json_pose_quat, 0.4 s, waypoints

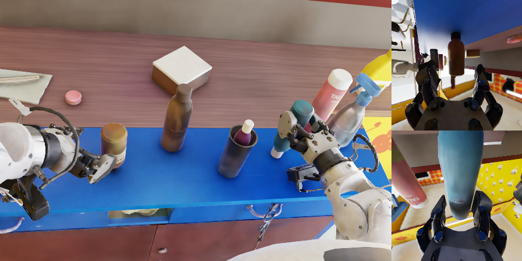R 506 -217 1014, 96 27 1, -27 96 1, 62. L 443 202 978, 45 -64 -63, 82 57 1, 85. Camera -1 198 1588, 61 -25 -75, -15 -97 19
{"right": {"position": [0.506, -0.217, 1.014], "rotation": [0.705, -0.095, 0.695, 0.101], "gripper": 0.062}, "left": {"position": [0.443, 0.202, 0.978], "rotation": [0.385, 0.421, 0.798, -0.196], "gripper": 0.085}}

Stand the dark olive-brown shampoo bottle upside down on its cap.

{"right": {"position": [0.495, -0.221, 1.016], "gripper": 0.082}, "left": {"rotation": [0.385, 0.421, 0.798, -0.195]}}
